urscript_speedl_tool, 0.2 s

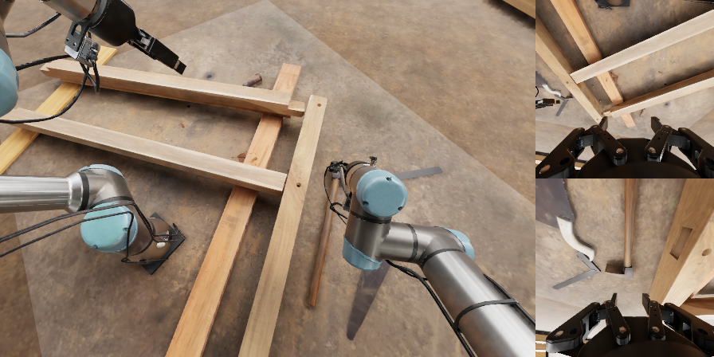R 253 581 315, 18 78 60, -95 0 30, 54. L -224 325 452, 32 87 38, -79 3 62, 88. Camera 761, 0 90 43, 100 0 0

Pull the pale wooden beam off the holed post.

speedl(in_tool([-0.048, 0.083, 0.044, -0.02, 0.24, -0.03]), a=5) # right
rq_move(96) # right
speedl(in_tool([0.000, 0.000, 0.000, 0.00, 0.00, 0.00]), a=5) # left
rq_move(0) # left
